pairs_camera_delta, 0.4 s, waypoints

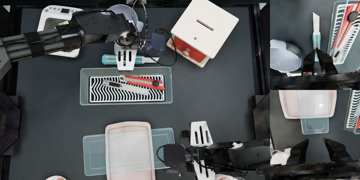R 144 173 617, -30 19 94, -9 -98 17, 53. L -35 -113 695, 4 15 99, 0 99 -15, 0. Camera 697, -1 -16 -99

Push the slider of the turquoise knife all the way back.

R: position x=+0 y=+0 z=+0 rotation rx=+0.0 ry=+0.0 rz=+0.1 grip=+1 | L: position x=-41 y=+6 z=+16 rotation rx=-1.4 ry=-1.8 rz=+0.9
